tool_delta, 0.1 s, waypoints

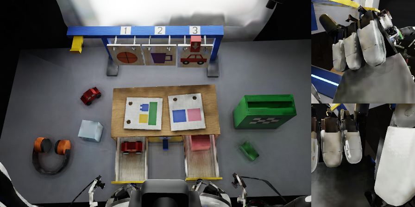R 91 825 22, -21 96 17, 98 21 1, 33, tips 40 104 69, 43 45 75, 26 76 4, 40 74 -8, 53 73 -26. L -133 825 15, 20 96 18, 98 -21 2, 34, tips 36 -104 71, 36 -44 73, 20 -73 12, 33 -72 -2, 47 -71 -16. Camera 862, -7 93 35, 100 7 0

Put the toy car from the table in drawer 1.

R498499491500500500506t500499500i500500500 L499500491501500500506t500500500i500500500
